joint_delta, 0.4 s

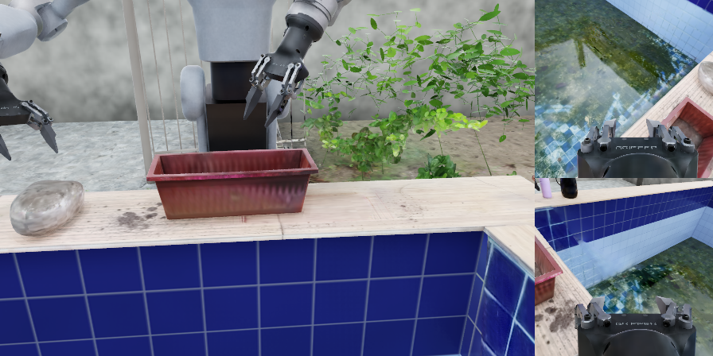R joints -95 38 51 102 22 -12 -53, 419 -350 171, 59 56 -57, 75 -65 13, 78. L joints 6 -30 49 -126 -102 41 -32, 415 34 221, 39 -49 -78, -68 -72 11, 47. Camera 1175 -8 420, -92 7 -38, 8 100 -1

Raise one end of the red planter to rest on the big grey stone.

R525392458365487642356499 L104286893587349466656499
